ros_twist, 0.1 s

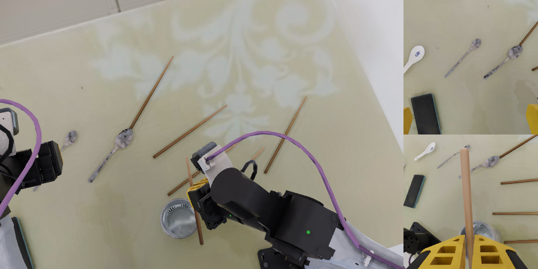R 166 -17 256, 44 57 -70, 45 -81 -38, 4. L 275 277 298, 44 1 -90, 2 -100 0, 93. Camera 51 -4 1060, 26 -5 -96, -20 -98 0

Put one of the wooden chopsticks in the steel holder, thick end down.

right_twist: {linear: {x: -0.029, y: 0.039, z: 0.007}, angular: {x: 0.03, y: -0.49, z: 0.35}}
right_gripper: {position: 0.000}
left_twist: {linear: {x: 0.000, y: 0.000, z: 0.000}, angular: {x: 0.00, y: 0.00, z: 0.00}}
left_gripper: {position: 0.093}
